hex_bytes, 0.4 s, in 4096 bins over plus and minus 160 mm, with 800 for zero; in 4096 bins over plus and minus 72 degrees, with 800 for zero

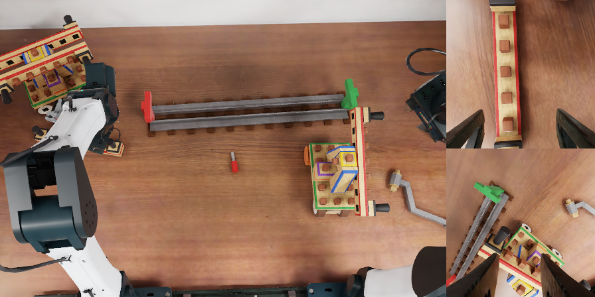R 359 626 301, -4 95 30, 58 27 -77, 40. L -327 833 355, -44 89 13, 21 -4 98, 68. Camera 898, -1 94 35, 100 1 0

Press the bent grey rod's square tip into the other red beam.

A52D378847B0764AE69148007FE8027FA80280247C
